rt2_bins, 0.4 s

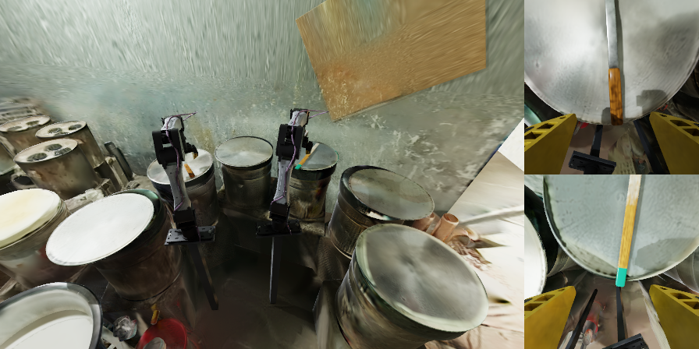R 377 -364 1006, 26 -11 -96, -48 -87 -3, 94. L 385 268 978, 16 6 -99, 41 -91 1, 94. Camera -600 -64 1601, 79 -8 -61, -10 -100 0

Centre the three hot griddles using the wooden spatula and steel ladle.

0 136 118 119 127 132 117 0 132 129 123 128 130 132 0
